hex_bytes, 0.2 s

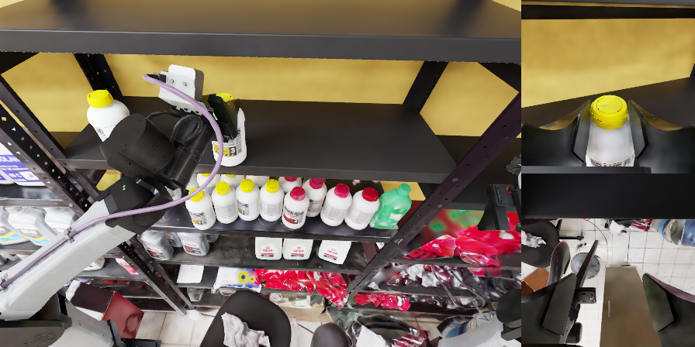R 587 508 295, 1 89 46, 100 1 -4, 87. L -72 243 420, 35 -35 87, 93 0 -37, 47. Camera 703, 0 74 68, 100 0 0

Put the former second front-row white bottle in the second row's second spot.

80080080080080080000085180482C7FE7F7805F92
